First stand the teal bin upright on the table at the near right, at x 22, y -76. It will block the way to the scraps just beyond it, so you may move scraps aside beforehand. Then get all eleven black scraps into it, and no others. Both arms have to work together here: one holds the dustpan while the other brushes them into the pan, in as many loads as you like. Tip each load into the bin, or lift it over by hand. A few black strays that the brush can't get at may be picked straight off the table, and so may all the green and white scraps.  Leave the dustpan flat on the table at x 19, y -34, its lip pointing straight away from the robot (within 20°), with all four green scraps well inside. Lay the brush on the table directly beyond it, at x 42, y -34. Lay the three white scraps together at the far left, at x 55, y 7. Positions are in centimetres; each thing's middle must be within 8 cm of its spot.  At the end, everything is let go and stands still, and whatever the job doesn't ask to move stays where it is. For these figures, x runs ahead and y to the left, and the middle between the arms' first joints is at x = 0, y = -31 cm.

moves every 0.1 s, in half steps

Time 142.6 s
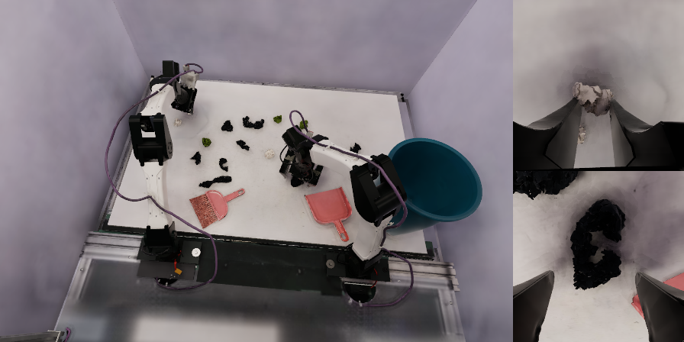C562 R539740367510598517591498458083 L431732445513583554596503472027

L483508507
L483508507
L482510505
L488508503
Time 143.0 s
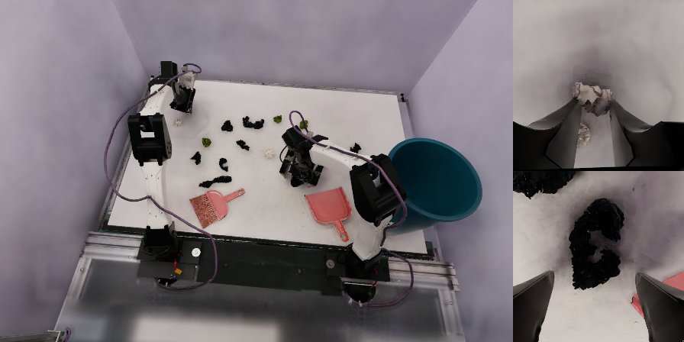C562 R539740367511598517590497458083 L429732445513582555596503474027

L494506502
L498504502
L498504502
L498504500
L498504500
L498504500
L498504500
L498504502
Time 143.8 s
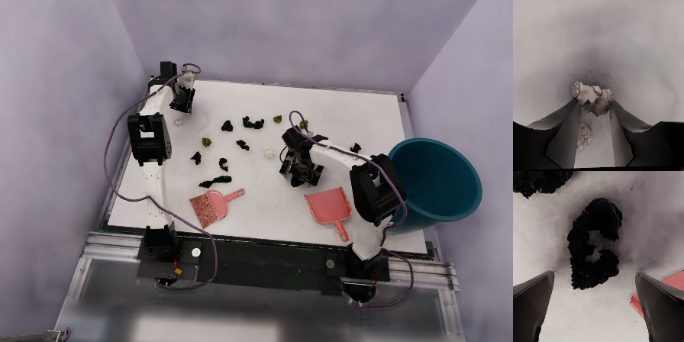C562 R539741366511598517590497457083 L429732445513582556596503474027

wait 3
R500498506
R503498508
R505498514
R506496520
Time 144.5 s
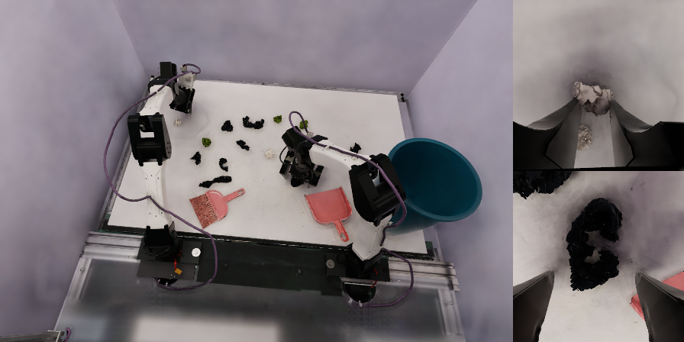C562 R539741366512598516590496457083 L429733446513582556596503474027

R506494520
R504492522
R506490522
R506490522
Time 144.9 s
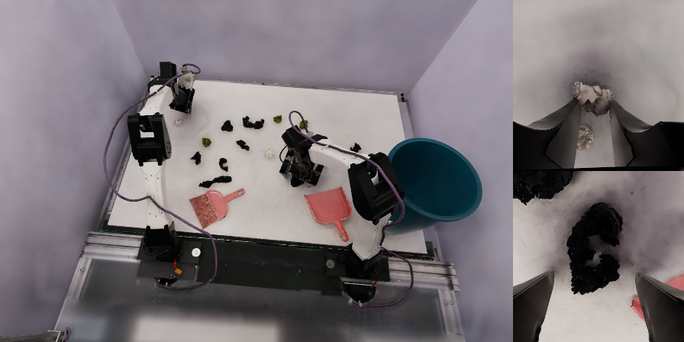C562 R539742367512598516590496457083 L429733446513582556596503474027

R503490518
R503490516
R503490514
R503490514
R503490514
R503490514
R503490514
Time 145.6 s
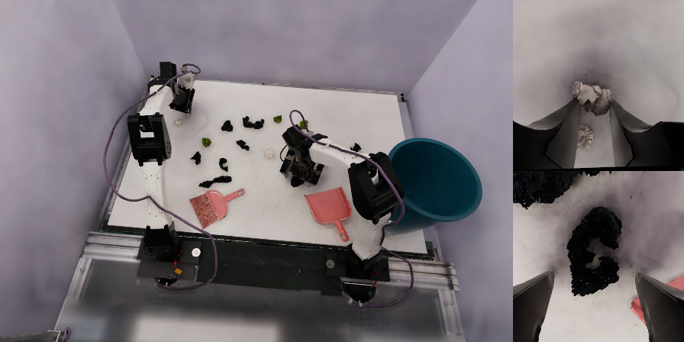C562 R540741368512598516590496457083 L429733446513582556596503474027

R501490512
R499494508
R498496502
hold
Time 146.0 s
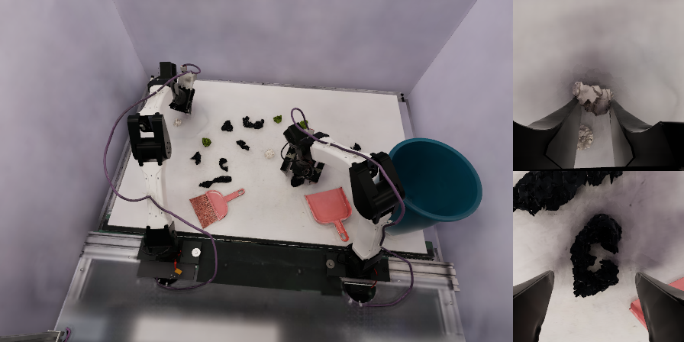C562 R540740369511598517590497457083 L429733446513582556596503474027

R498498500500498502494
R498498500500498502494
R498498500500500502488
R498498500500500502488
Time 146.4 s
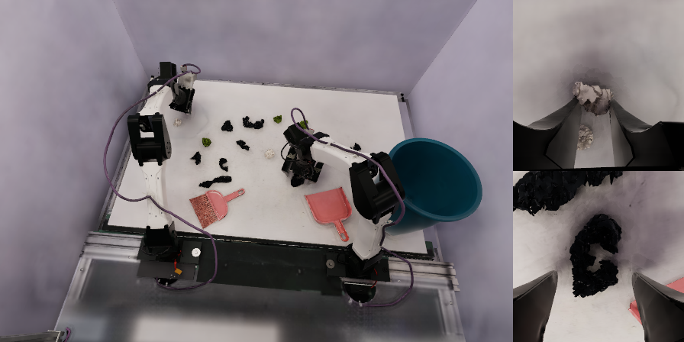C562 R540741369511598517591497458073 L429733446513582556596503474027

R496498500500500502488
R496498500500500502488
R496500500500500502488
R496498500500500502488
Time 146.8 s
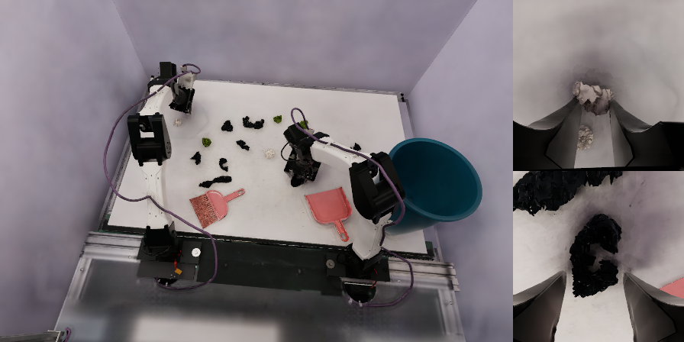C562 R540741369511598517591497458056 L429733446513582556596503474027

R496498500500500502488
R496498500500500502488
R496500500500500502488
R496500500500500502488
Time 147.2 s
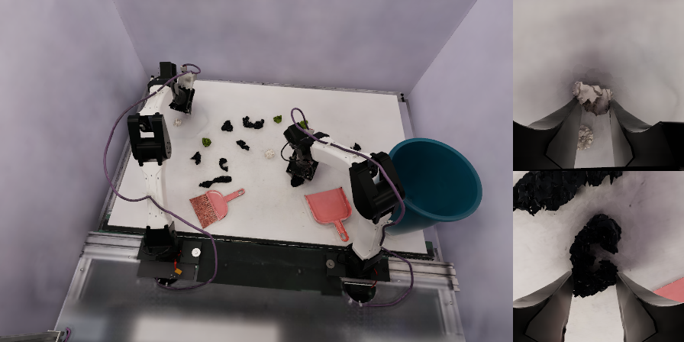C562 R540741369511598517591497458040 L429733446513582556596503474026

R496500500500500502491
R498500500500500502495
R496500500
R498500500
R496500500500500502506
R496500500
R496500500
R496500500
R498484494500500502508 L500498498500500500521
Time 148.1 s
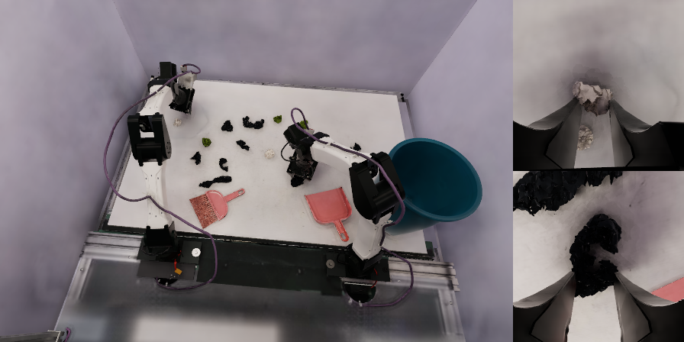C562 R540741369511598517591497458037 L429733446513582556596503474026

R499470490 L500498498500500500521
R501446488 L500496498500500500516
R503424490 L500494500
R513402491506500502500 L500486500
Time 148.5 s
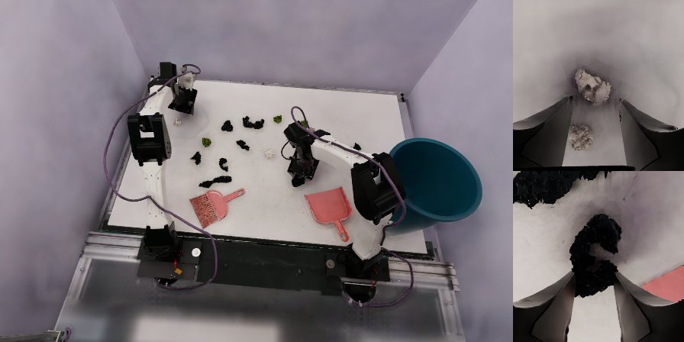C562 R541738368513598515591495458037 L429733446513582556596503474047

R525390488508500501500 L500478500
R529408484508500499500 L500476500
R546402476510498497500 L508452499502500500511
R556394471512494495500 L514430499502500500511
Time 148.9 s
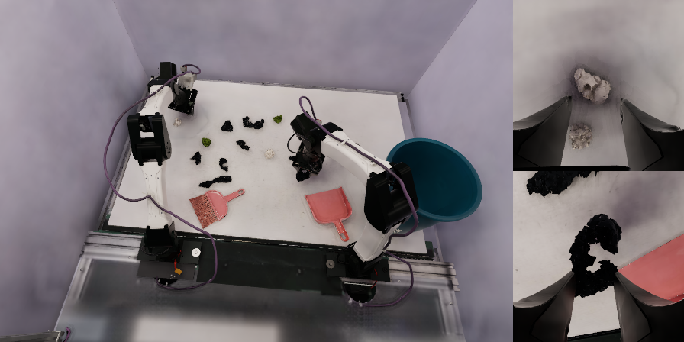C562 R544723368511597519591498458037 L429732445513582555596503474053

R558386473514490495500 L532418499504500498508
R554382478516486495500 L550416498506498498500
R547388482516484495500 L561422491506498498500
R535422481509486493500 L559428489506498498500
